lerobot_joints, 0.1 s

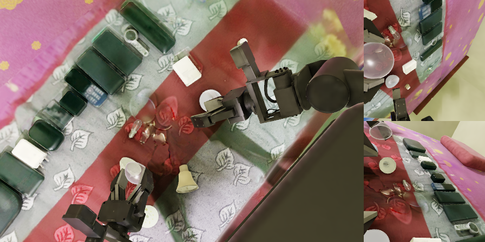R joints 23 -35 21 -102 -66 21 10, 262 -110 116, 50 69 -53, 13 -66 -74, 81. L joints 26 31 -18 -101 34 10 -30, 261 93 143, 48 -79 -39, -58 -61 53, 56. Camera 164 45 989, 13 -13 -98, -70 -72 0
{"right_j1.pos": 23.2, "right_j2.pos": -34.9, "right_j3.pos": 21.4, "right_j4.pos": -101.6, "right_j5.pos": -65.6, "right_j6.pos": 20.8, "right_j7.pos": 10.3, "right_grip.pos": 76, "left_j1.pos": 26.2, "left_j2.pos": 31.1, "left_j3.pos": -17.9, "left_j4.pos": -101.0, "left_j5.pos": 34.5, "left_j6.pos": 9.6, "left_j7.pos": -30.1, "left_grip.pos": 52}

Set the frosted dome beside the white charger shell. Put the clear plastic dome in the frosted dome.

{"right_j1.pos": 19.1, "right_j2.pos": -35.1, "right_j3.pos": 21.0, "right_j4.pos": -98.6, "right_j5.pos": -73.0, "right_j6.pos": 28.2, "right_j7.pos": 13.6, "right_grip.pos": 77, "left_j1.pos": 21.9, "left_j2.pos": 27.0, "left_j3.pos": -20.1, "left_j4.pos": -91.8, "left_j5.pos": 34.0, "left_j6.pos": 1.0, "left_j7.pos": -39.3, "left_grip.pos": 50}
